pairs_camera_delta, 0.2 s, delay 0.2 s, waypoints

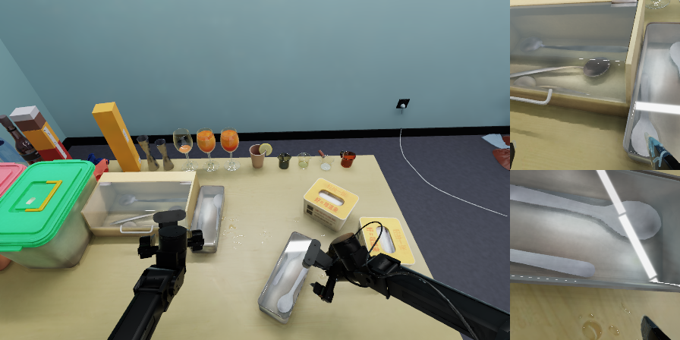R 192 310 802, -42 34 84, 48 -70 53, 86. L -244 190 772, -31 -20 93, 95 -6 30, 88. Camera 859, -2 -71 -71

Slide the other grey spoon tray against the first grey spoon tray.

R: position x=-28 y=+8 z=+23 rotation rx=+0.3 ry=-0.4 rz=+0.1 grip=+1 | L: position x=+0 y=+0 z=+0 rotation rx=+0.0 ry=-0.3 rz=+0.2 grip=-1
